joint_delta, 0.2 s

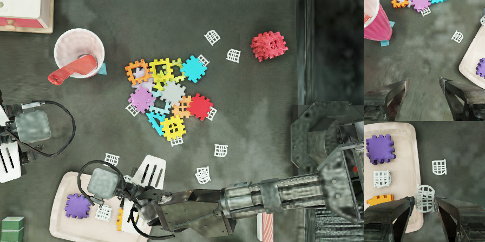R joints 14 23 8 -13 44 42, -92 11 59, 8 30 -95, 95 -32 -2, 29. L joints -2 -24 56 12 37 -28, 20 204 105, 11 -37 -92, -95 -30 1, 51. Camera 13 3 840, 4 -13 -99, 0 -99 13

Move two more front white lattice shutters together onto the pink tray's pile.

R521548431506532499495
